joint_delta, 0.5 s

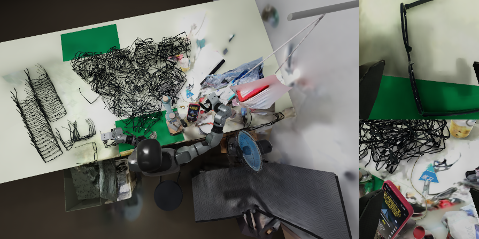R joints -39 -80 -20 23 21 49 84, 312 -336 266, 68 43 -59, 51 -86 -3, 82. L joints -54 -2 67 -19 -16 70 77, 185 360 49, -19 58 -79, 98 9 -16, 82. Camera 77 -130 1133, 16 -3 -99, -18 -98 0

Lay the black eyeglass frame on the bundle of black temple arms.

L434465475524499490637500
